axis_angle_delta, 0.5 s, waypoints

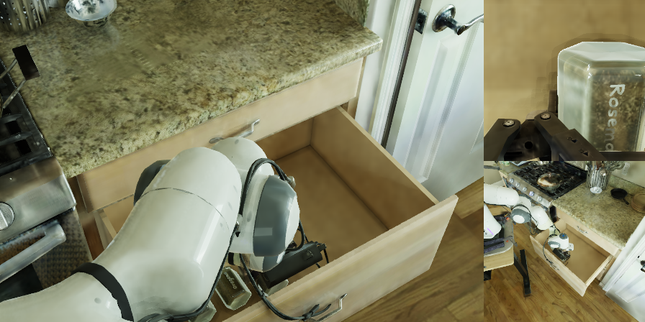R 550 -183 -406, 1 -3 -100, -50 87 -3, 66. Camera -213 -115 852, 67 -1 -74, -1 -100 0

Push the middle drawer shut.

position: 0.5 0.3 -0.2; rotation: 0.96 0.13 0.25 1.5; gripper: 8.0
